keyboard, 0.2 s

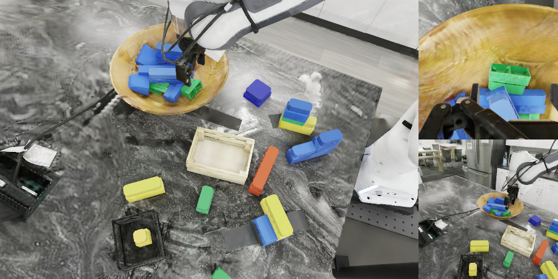R -38 603 517, 1 100 0, -43 0 -90, 83. Camera 697, 1 89 45, 100 -1 0

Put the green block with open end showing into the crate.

> x1
